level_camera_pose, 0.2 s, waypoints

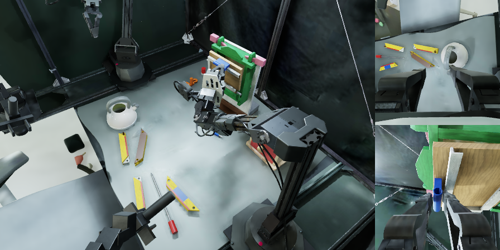R 113 514 692, 29 -16 94, 12 98 12, 12. L -318 431 778, -8 88 -47, -39 40 83, 34. Camera 794, -1 76 65, 100 1 0
R528628423529484594512598512012 L420608444492588453461540583034

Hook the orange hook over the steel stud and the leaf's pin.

R529627422530485594513598511000
